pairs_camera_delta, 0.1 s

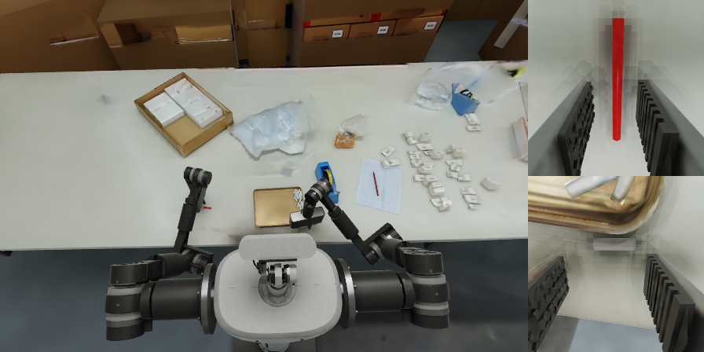R 185 238 1373, 1 54 84, 98 -19 11, 44. L -302 142 1451, 2 54 84, 14 -84 53, 24. Camera 1320, -2 -54 -84

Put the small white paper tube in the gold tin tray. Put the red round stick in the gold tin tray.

R: position x=+1 y=+1 z=+2 rotation rx=-0.2 ry=+0.0 rz=-0.2 grip=-1 | L: position x=-1 y=+1 z=+2 rotation rx=+0.2 ry=+0.2 rz=+0.7 grip=-1
